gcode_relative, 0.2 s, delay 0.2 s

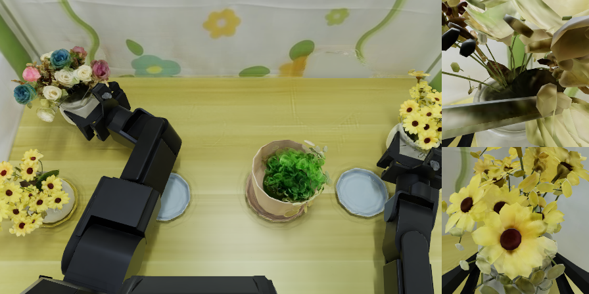R 445 -414 93, 94 -34 -4, -34 -94 0, 79. L 561 295 79, 50 87 -1, 87 -50 0, 82. Camera 83 -13 757, 47 0 -88, 0 -100 0

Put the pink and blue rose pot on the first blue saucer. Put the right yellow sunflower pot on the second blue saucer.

T1 G91 G1 X0.0 Y0.0 Z0.0 A0.0 B0.0 C0.0 S43.9
T2 G91 G1 X-0.2 Y-0.1 Z0.4 A0.0 B0.0 C0.0 S44.4
